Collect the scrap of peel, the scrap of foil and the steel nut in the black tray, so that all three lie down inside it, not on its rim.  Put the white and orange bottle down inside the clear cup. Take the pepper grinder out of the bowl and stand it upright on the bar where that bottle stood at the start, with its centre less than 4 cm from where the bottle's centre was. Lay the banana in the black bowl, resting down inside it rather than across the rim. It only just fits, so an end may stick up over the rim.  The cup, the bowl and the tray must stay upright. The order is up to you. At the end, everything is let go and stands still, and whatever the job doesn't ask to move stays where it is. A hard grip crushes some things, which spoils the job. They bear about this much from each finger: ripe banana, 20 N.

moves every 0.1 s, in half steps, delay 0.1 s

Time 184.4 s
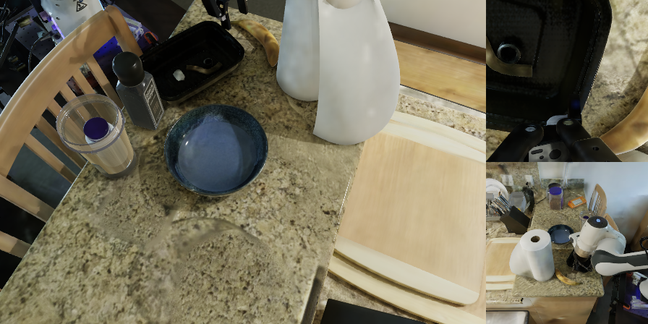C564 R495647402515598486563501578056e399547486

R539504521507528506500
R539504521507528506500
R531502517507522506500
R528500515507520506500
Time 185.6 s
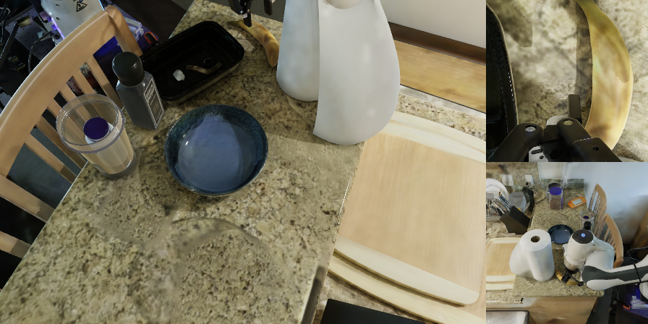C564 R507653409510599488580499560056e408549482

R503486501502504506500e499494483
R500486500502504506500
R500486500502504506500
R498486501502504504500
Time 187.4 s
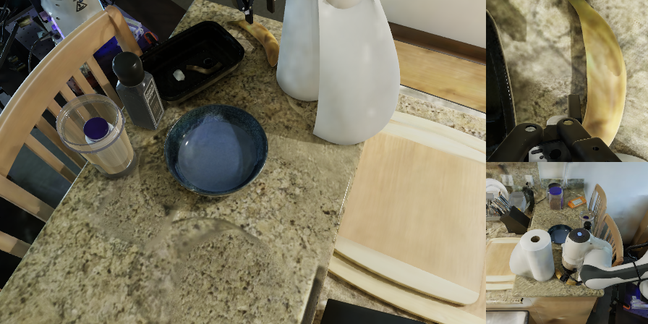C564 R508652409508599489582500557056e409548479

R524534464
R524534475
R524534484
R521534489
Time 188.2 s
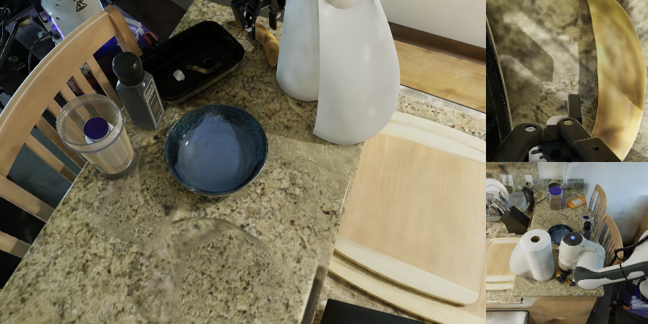C564 R509659405506599489583501555056e415550476

R516530487
R515524485
R514520488
R514514488
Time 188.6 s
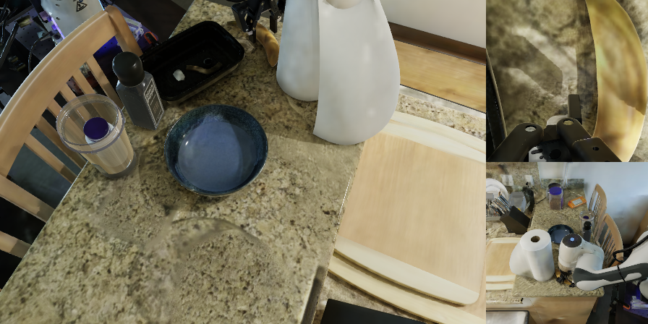C564 R510662405506599490584501555056e416551476

R514512488
R514512488497498497472
R514512488497498497472
R511510489497498497475
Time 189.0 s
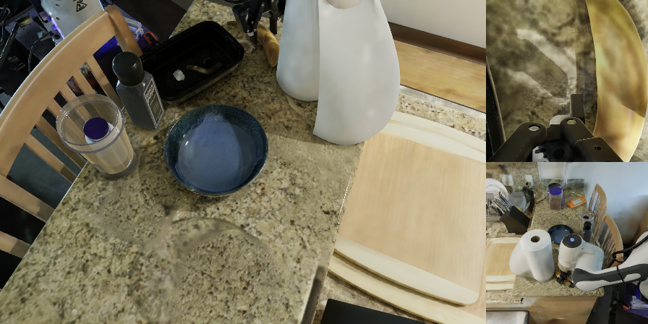C564 R510662405506599489584500555047e417551476

R510506492497500499485
R505502496497500499495
hold
hold
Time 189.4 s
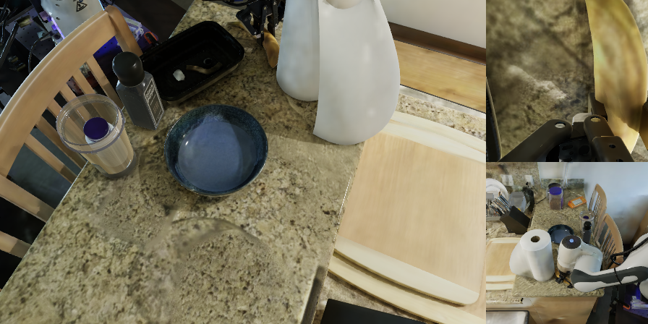C564 R511663403507599488583501555027e419553477

hold
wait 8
R494468496
R488436492501500502500
R471410471500500504500
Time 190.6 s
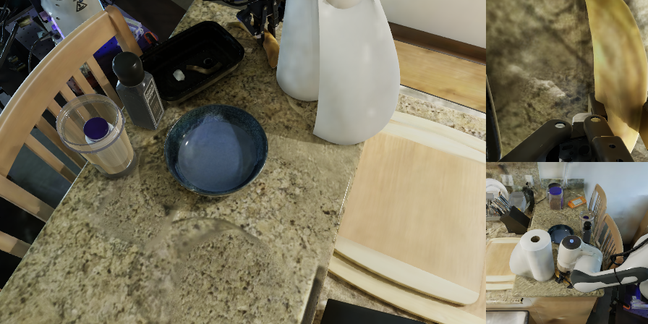C564 R511662403508599487583501555027e419553477

R453394459500500506500
R445404445501502508500
R441424440503502507500
R455452458505500507500
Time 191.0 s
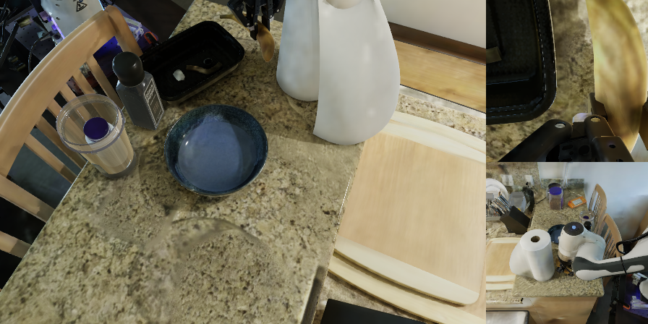C564 R506650394506598484584503554027e414550477

R457466455503498507500
R459470448501498508500
R459474433500498511500
R457474418500498511500
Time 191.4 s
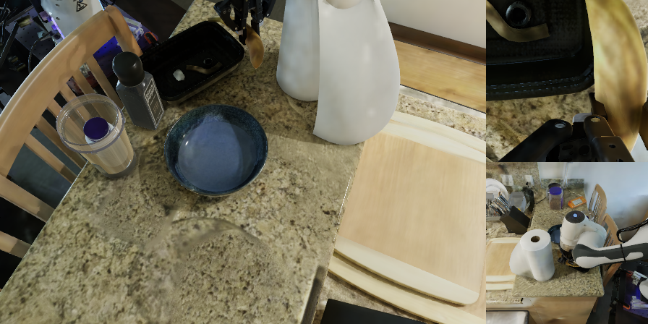C564 R500645386505598483584505553027e412548473

R463478411502498510500
R471480410502498510500
R480484409501498508500
R486484408501498508500
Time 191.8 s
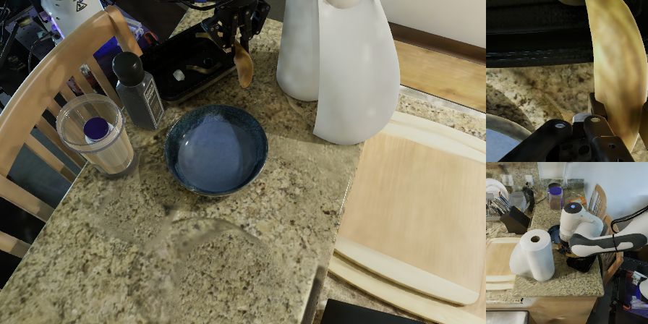C564 R495644372502598482585508553027e415549468

R490484409499498509500
R494484407500498511500
R495486405498500512500
R499488403498500512500
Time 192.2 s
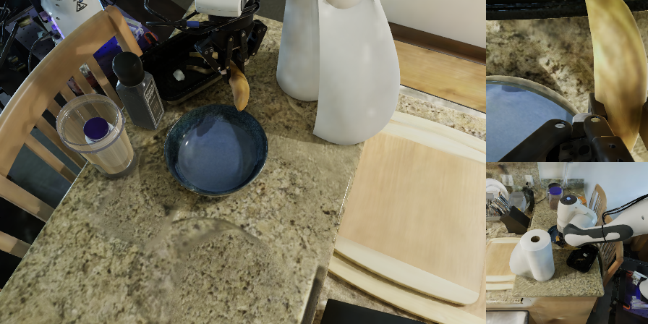C564 R493643358501598482584509553027e419550461

R503492402498500512500
R505494403496500512500
R507496428498500512500
R506496437498500512500
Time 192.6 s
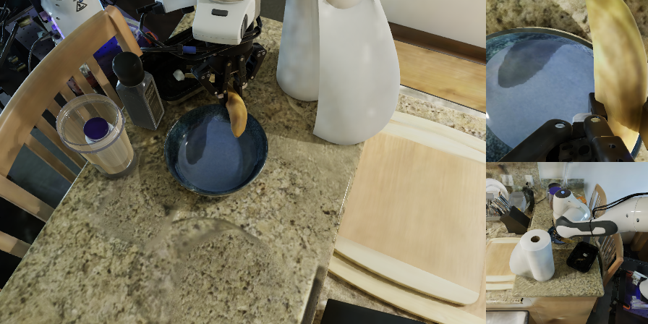C564 R492643344499598480584512553027e426555455

R508494445499500509500
R506490448499500507500
R504488453500500506500
R503488460500500506500
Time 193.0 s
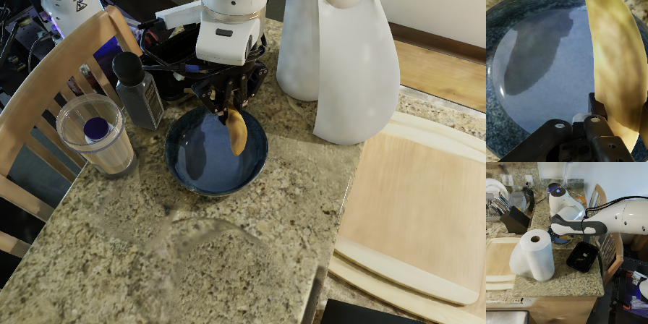C564 R492644337496598479584515552027e432560451

R503486466
R506486472
R505486474
R503488477
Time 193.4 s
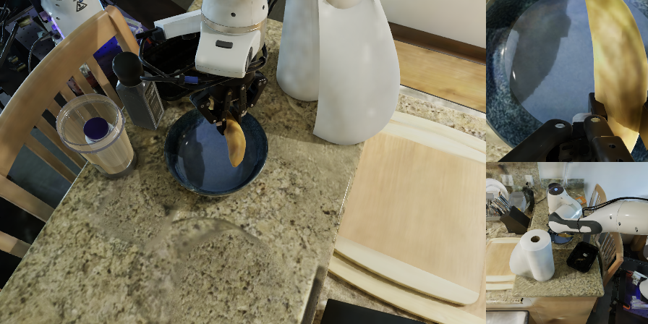C564 R491644332494597478584516552027e434562448

R503488477
R503488477
R504486483
R504486490
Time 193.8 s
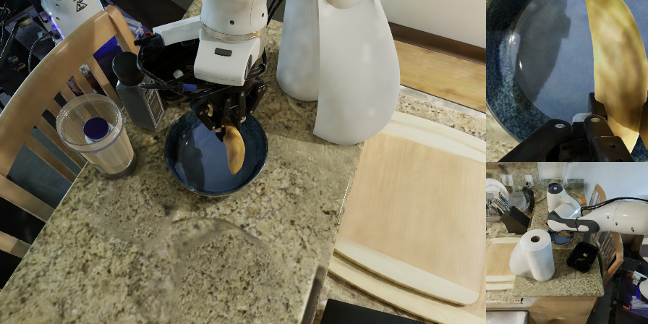C564 R491644329494597478584517552027e435563446

R507486495
R507486497
R506486500
R506486498
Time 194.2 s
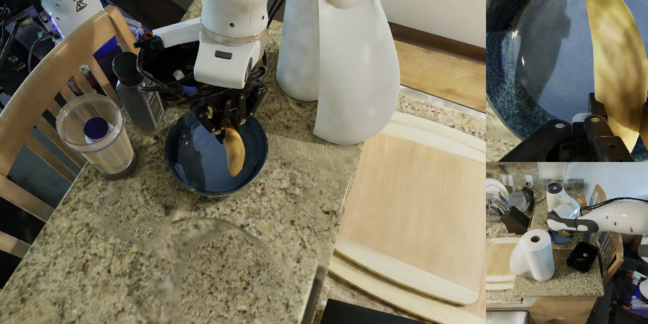C564 R491644328494597478584517552027e435564445

R506486498
R503490497
R501496497
hold
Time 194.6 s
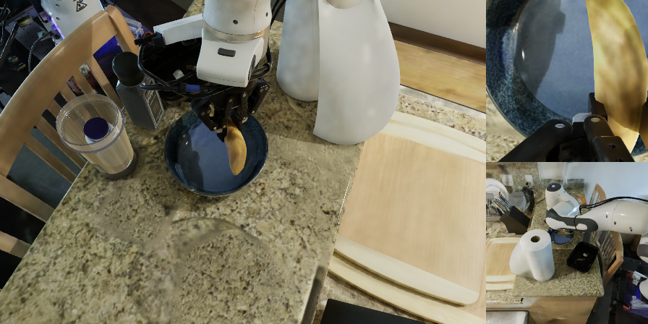C564 R492642328493598479584517552027e436564444

hold
hold
hold
hold
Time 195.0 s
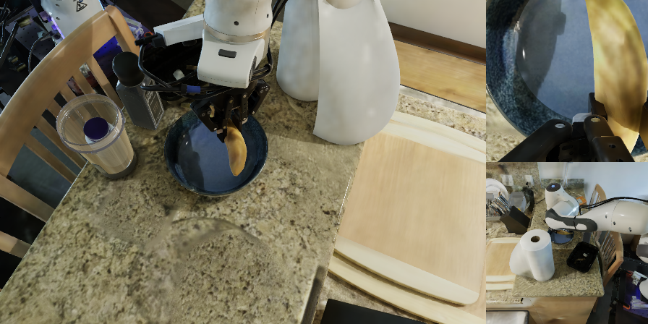C564 R492643328493598479584517552027e436565444

hold
R501524502
R501542502
R498548501
R497552497
R496548495
R498536494
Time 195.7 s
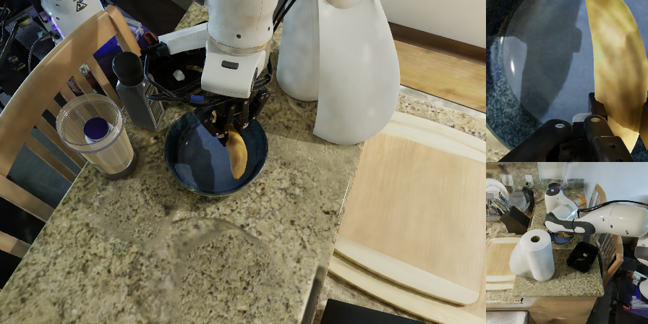C564 R492649328492598481584517552027e438566444

R498532494
R498528494
R497526497
R497520497
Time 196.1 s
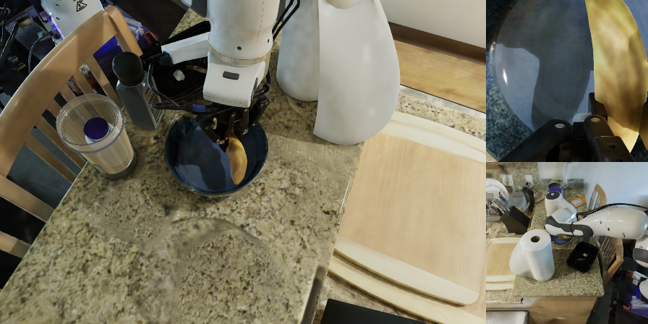C564 R492653328492598481584517552027e439568444

R497520497
R498520496
R498524496
R497524497
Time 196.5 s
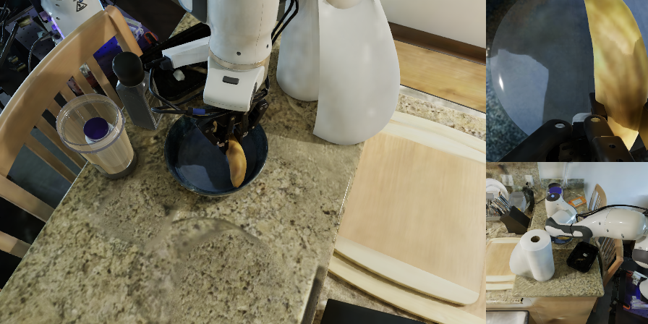C564 R492655328492598481584517552027e439569444

R497520499
R497516499
R497512499496498500516
R497512499497498499516
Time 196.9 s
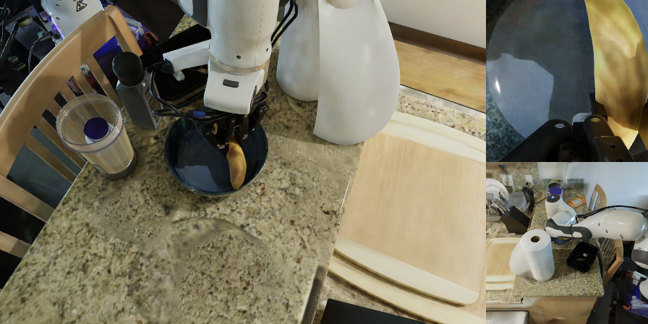C564 R492656328492598480584517552029e440569443

R497510499497498499514
R497510499
R496508500
R496504502
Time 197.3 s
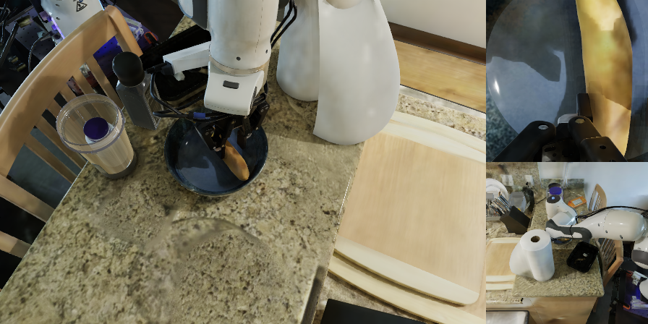C564 R492657327492598479583518553044e440569443

hold
R502498504
R502496506
R502496506
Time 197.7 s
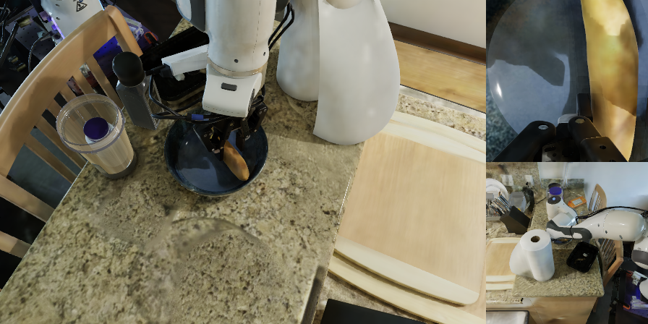C564 R491658327492597479583518553044e440569444

R502496506
R500496504
R499496503
R499496503
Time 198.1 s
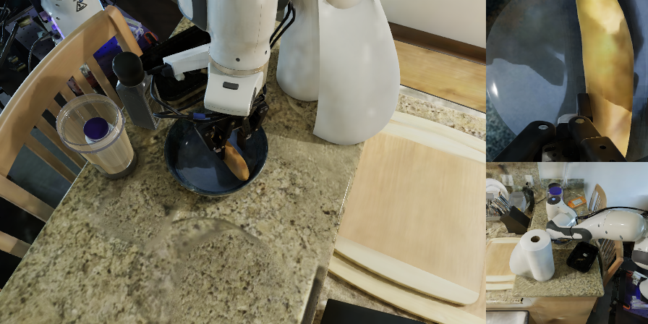C564 R492658327493597479583518553044e440569444

R496498502
hold
hold
hold
hold
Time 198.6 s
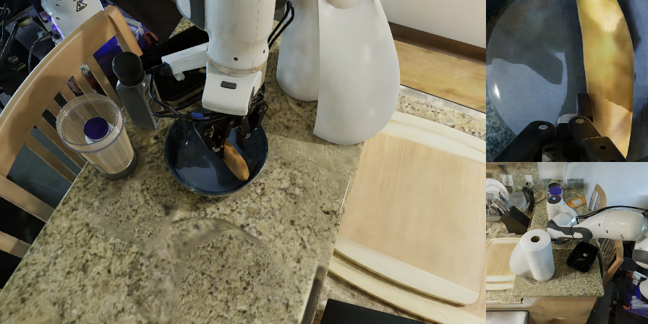C564 R491658328493598479583517553044e439568444

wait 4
R501472502
R502446504
R503404507
R502370510
R498364505502502504540
R494372496502502504540
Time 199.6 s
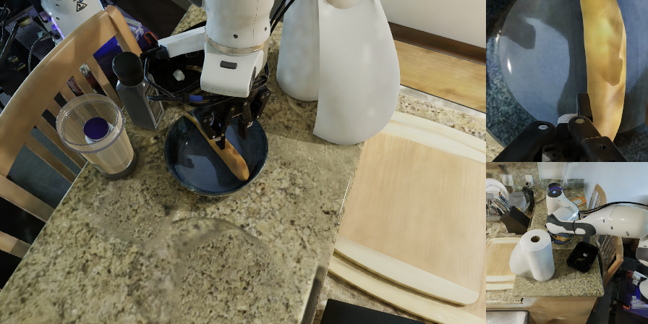C564 R492646328495597478583516554045e437566445

R491414495500504504540
R491454495500504506532
R492484497499506509523
R494496496499506509514
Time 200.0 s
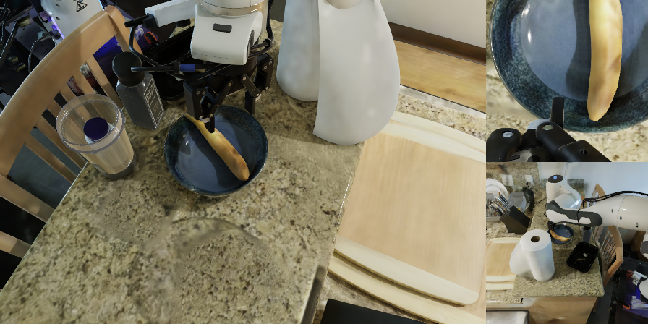C564 R492633328497598479583514554080e433562445

R494496496499506509500
R496496495499506509500
R498496494499504507500
R501498491498504505500
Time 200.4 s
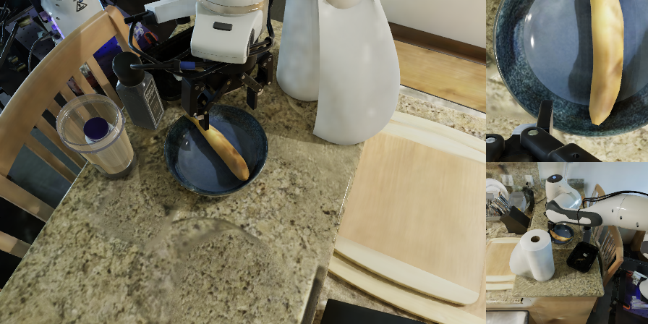C564 R491633329495598479583516553089e433562445

R501502491
R501504493
R501504497
hold
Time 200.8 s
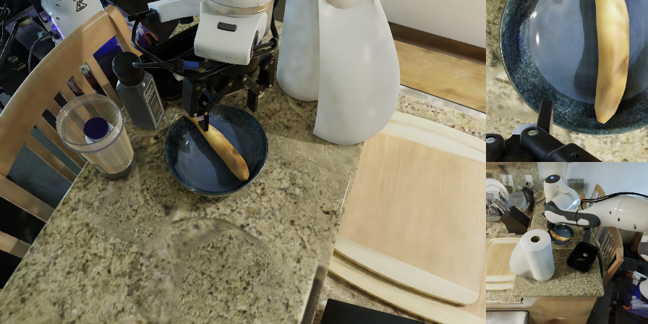C564 R491633328492597479584518552089e434563444

hold
R502496504
R501498502
hold
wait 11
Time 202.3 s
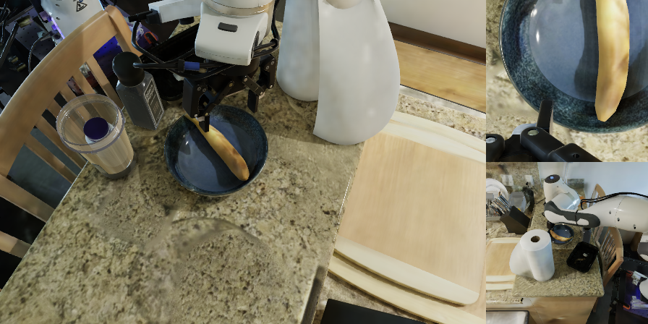C564 R492633327492597478584518552089e435563444

hold
hold
hold
hold
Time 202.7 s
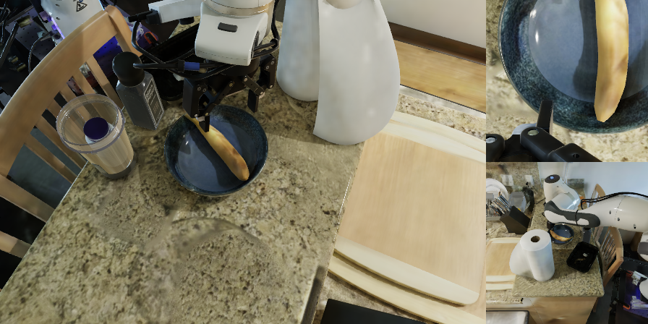C564 R492633327492597479584518552089e434563444

done
